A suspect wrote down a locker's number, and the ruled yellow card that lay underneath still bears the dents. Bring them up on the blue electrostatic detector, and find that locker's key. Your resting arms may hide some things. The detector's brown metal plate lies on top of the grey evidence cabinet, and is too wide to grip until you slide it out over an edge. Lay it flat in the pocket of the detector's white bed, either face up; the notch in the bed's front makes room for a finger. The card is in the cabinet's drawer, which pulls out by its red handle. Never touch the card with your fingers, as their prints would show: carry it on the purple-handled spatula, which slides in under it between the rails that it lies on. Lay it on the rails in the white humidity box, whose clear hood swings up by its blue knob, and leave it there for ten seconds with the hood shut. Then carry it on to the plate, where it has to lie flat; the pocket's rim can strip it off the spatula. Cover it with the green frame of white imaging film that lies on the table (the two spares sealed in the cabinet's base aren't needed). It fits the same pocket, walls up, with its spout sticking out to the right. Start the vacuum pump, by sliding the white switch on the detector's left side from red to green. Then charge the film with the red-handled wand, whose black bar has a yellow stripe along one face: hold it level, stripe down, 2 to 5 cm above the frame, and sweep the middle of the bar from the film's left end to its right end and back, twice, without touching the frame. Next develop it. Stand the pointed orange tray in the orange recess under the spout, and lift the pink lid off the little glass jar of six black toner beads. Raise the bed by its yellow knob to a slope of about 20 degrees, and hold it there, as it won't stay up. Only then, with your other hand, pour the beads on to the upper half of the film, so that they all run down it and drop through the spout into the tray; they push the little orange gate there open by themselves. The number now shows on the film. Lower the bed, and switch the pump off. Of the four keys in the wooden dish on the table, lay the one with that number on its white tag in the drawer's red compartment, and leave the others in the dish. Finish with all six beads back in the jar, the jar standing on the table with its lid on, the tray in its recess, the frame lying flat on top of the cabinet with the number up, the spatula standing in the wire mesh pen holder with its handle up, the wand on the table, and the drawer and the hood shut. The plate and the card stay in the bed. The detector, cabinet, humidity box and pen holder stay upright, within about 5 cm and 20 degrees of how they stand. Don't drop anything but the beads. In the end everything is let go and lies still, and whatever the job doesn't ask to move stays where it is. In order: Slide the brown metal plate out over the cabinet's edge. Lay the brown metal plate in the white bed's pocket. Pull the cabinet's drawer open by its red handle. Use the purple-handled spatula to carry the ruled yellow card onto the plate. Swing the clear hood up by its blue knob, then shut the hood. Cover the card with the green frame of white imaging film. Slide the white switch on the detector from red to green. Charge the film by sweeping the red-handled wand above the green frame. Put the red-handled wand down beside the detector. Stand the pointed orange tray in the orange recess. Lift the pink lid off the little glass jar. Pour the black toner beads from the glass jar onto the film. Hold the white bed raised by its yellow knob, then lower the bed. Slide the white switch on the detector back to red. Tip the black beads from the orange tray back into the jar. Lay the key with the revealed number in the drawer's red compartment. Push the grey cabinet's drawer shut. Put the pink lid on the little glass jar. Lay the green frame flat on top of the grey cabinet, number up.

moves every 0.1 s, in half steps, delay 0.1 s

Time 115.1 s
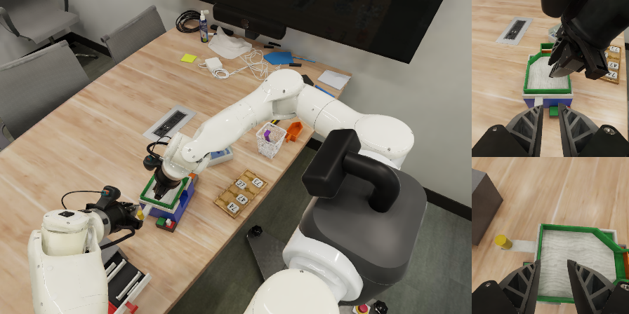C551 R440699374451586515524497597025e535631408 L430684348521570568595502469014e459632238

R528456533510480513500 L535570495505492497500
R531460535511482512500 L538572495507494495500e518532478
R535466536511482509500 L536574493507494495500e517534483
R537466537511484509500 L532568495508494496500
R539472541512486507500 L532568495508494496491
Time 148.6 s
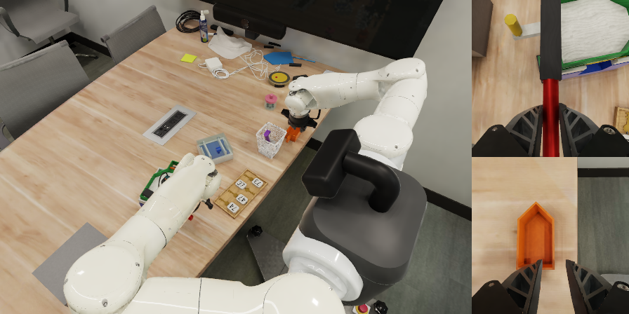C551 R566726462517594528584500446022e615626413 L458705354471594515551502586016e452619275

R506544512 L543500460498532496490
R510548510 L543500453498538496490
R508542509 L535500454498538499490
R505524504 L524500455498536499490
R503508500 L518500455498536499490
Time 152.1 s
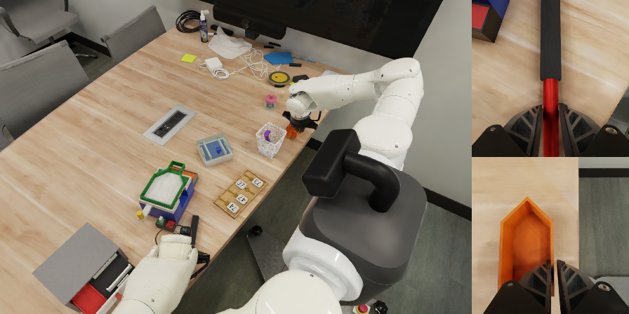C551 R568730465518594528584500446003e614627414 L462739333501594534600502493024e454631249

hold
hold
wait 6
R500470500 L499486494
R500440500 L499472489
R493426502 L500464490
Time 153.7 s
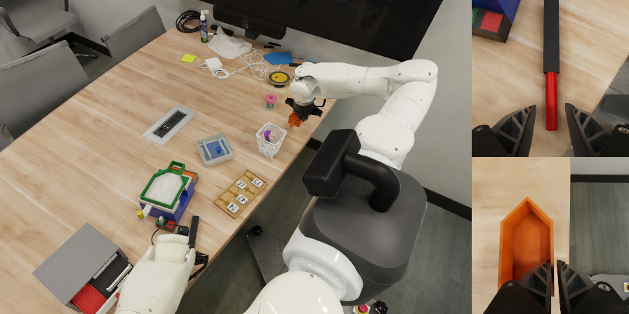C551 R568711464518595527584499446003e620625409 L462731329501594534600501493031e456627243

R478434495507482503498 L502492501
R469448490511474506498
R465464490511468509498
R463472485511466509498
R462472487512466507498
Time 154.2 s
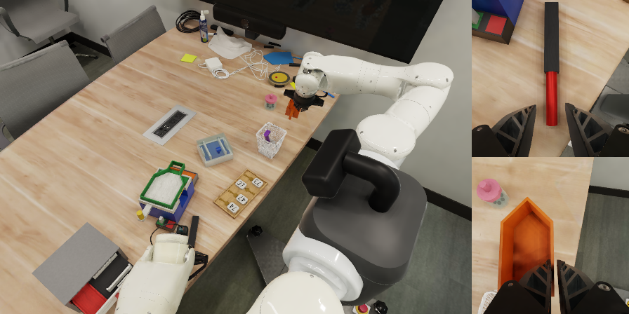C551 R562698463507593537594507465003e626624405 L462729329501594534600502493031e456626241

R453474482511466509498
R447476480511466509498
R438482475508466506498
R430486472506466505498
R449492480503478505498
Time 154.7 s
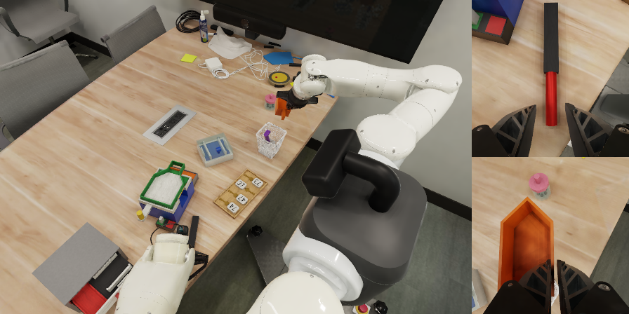C551 R550692459489589545599514496003e629624402 L462729329501594534600502493031e456626241

R451496481502482504498
R438498475505478504498
R431498470503476505498
R436500471500478503498
R430500472502476501498
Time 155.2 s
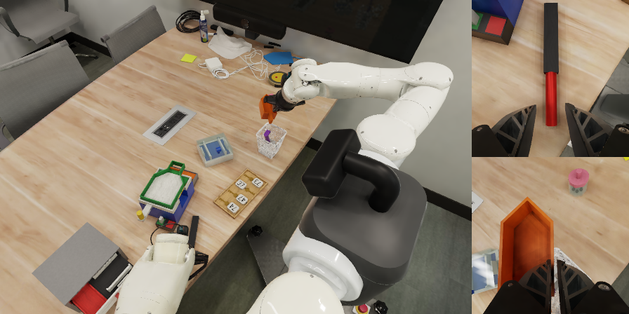C551 R535691453478587544597517515003e625624406 L462729329501594534600502493031e456626241

R426500471503476503498
R455502482500486503498
R457502480499486502498
R442502476500482500498 Le498490506
R427502469502478501498 Le498490506
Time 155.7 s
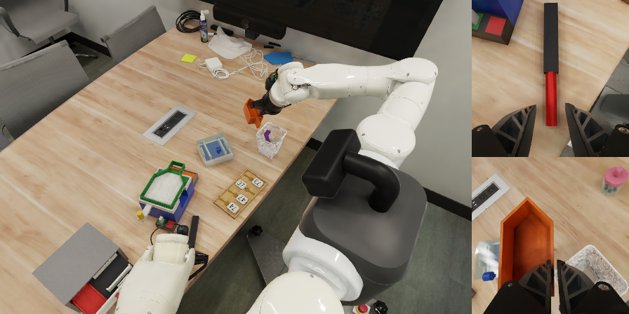C551 R521691448470586541593518531003e617625411 L462729329501594534600502493031e456626241

R455502482502486501498
R455502482500486500498
R441502478501482498498
R427500469501478498498
R454500481500486500498
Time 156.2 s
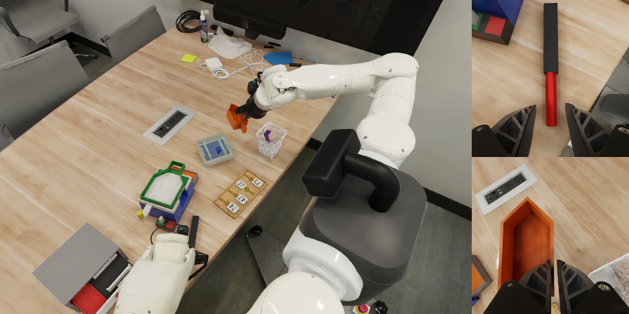C551 R506691443464586537587517545003e607625417 L462729329501594534600502493031e456625242

R455500482498486499498
R442502476500482497498
R427500469501478498498
R455500482501486498498
R455502482500486497498e460512509
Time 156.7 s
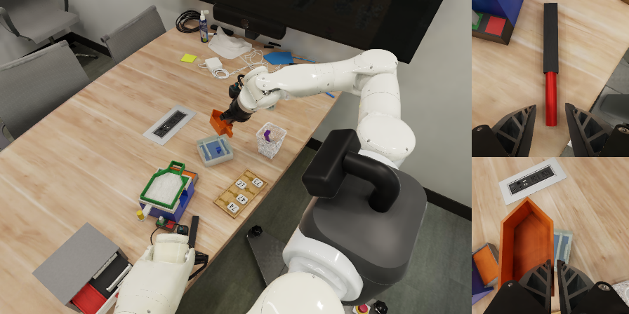C551 R493691437460586532580515558003e595625421 L462729329501594534600502493031e456625242

R442504476499482494498e446512510
R436506471500480497498
R438508475499476494498
R435512473500472490498
R452508479501482496498
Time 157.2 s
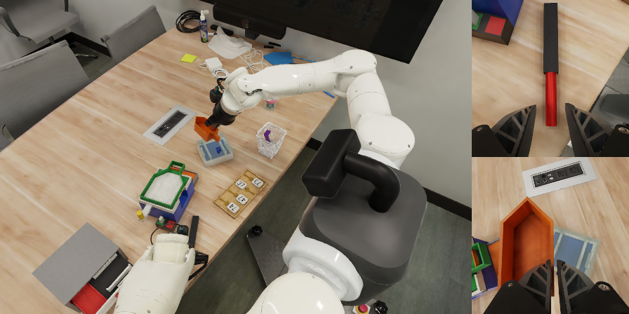C551 R479692432460588525568511572003e582626423 L462729329501594534600502493031e456625242

R458512482501480493498
R454520481500472487498
R448524476501466486498
R457528483503468484498
R463536485501472486498
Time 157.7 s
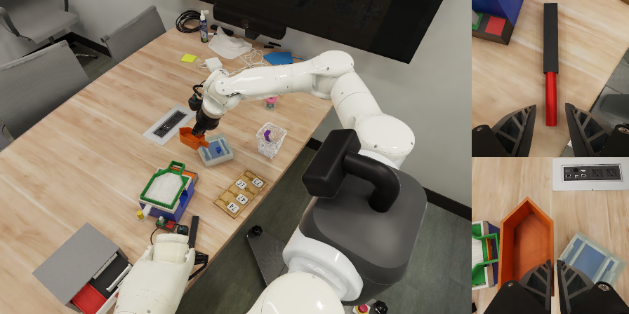C551 R467696427464592516549504587003e567627422 L462729329501594534600502493031e456625242

R467544486500474487498
R482562491499482492498
R491570492499492494498e471504492
R498566493e475496493
R500550497
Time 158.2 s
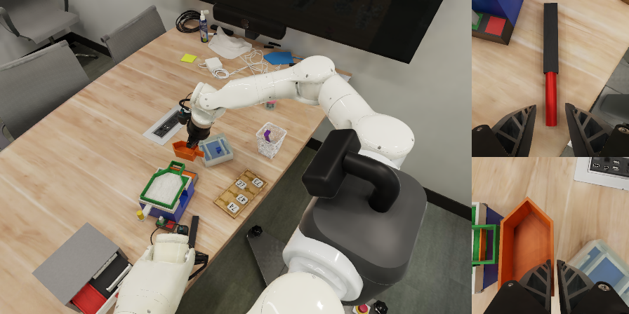C551 R461709425469594511534500594003e556630420 L462729329501594534600502493031e456625242

R500542500
R501540496
R499534494
R501526496e490494497
R501522496e490490497
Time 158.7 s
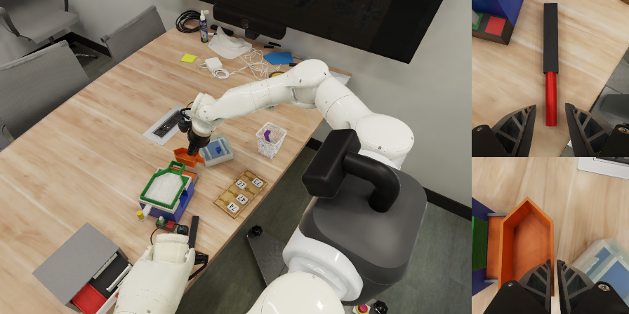C551 R461719425469594512534499594003e553632419 L462729329501594534600502493031e456625242

R500514497
R498512496
R498512496
R501516496
R501516496
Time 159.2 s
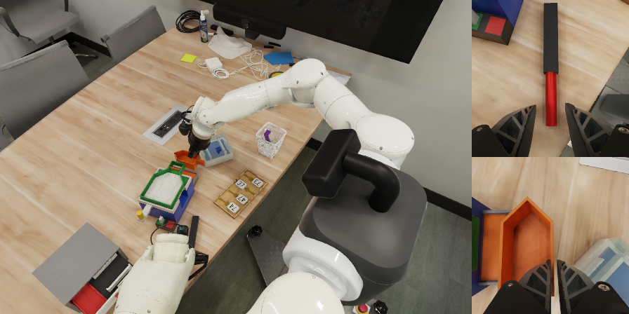C551 R461722425470594512534499594003e552631418 L462729329501594534600502493031e456625242

R499512494e491492498
R498506496e491490498
hold
hold
R499502494
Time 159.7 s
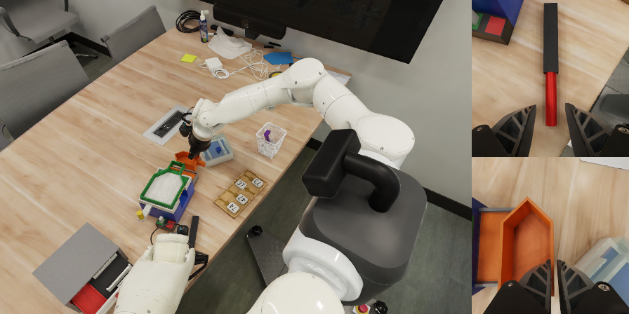C551 R461723425470595512534499594003e551630418 L462729329501594534600502493031e456625242

R499502494
R498502496
R498500496
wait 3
R494506482500498500498
R488510464
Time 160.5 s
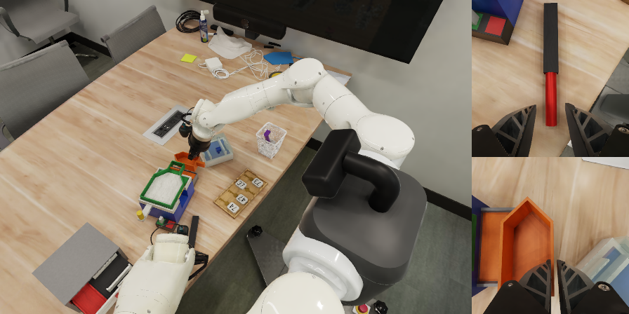C551 R461724424469595512534500594003e550630418 L462729329501594534600502493031e456625242

R492510468
R491506472
R490506474
R490508468
R495506483
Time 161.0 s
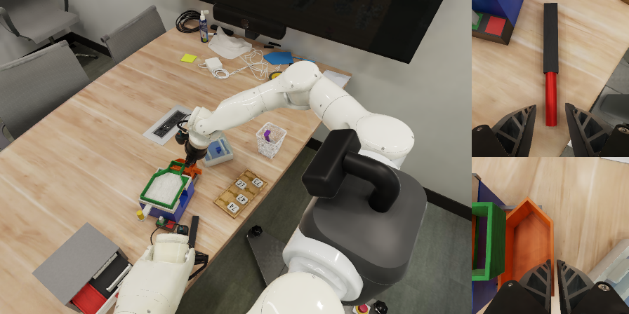C551 R458725417469595511533500594003e548631416 L462729329501594534600502493031e456625242

R496504486
R494504485
R495504483
R497504487
R499506492
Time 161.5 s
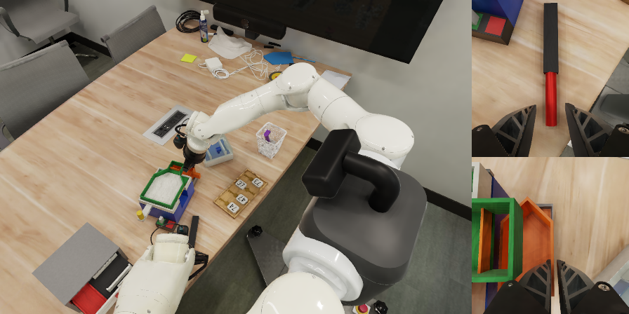C551 R457726414469595511533500594003e546632416 L462729329501594534600502493031e456625242

R499510494
R500512497
R500510500
R502506501
hold
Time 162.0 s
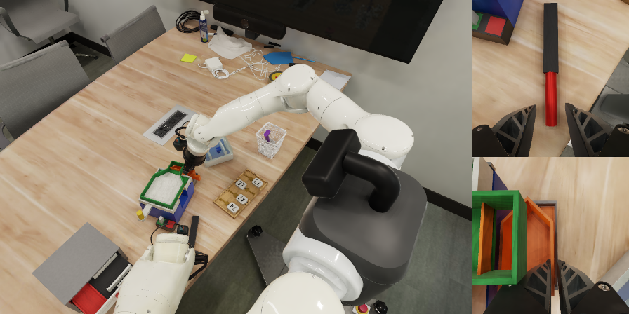C551 R457728413469595511533500594003e546633415 L462729329501594534600502493031e456625242

R499502502502500501514
R500502500502500501512
R501502498500500500508
hold
hold
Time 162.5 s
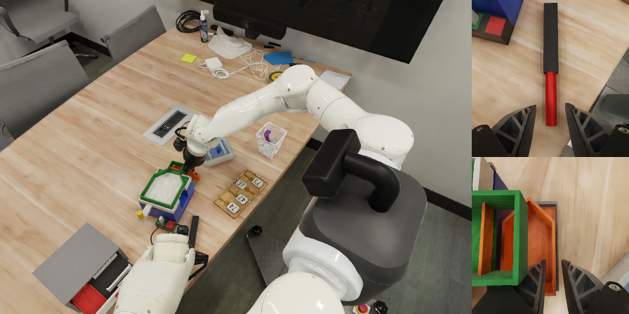C551 R457729413469594511533500594013e546633415 L462729329501594534600502493031e456625242

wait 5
R512468502
R524436502
R531432520503512503505
R535450536506524502505
R530470530506520502500
R529474531505518504506
